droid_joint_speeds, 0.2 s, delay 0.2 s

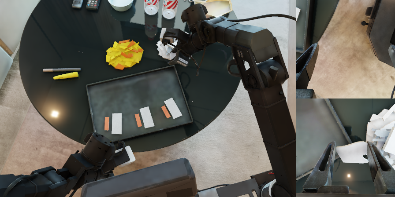R joints 9 140 -111 30 20 -49, 500 -186 92, 24 43 -87, 87 -49 0, 43. L joints -49 102 -29 -8 -2 29, 174 91 102, 7 -34 -94, -98 -20 0, 99. Camera 103 6 819, 34 -9 -94, -25 -97 0

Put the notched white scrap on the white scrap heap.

[-0.07, 0.27, -0.56, 0.05, -0.20, 0.58, 1.00, 0.00, 0.00, 0.00, 0.00, 0.00, 0.00, 0.00]
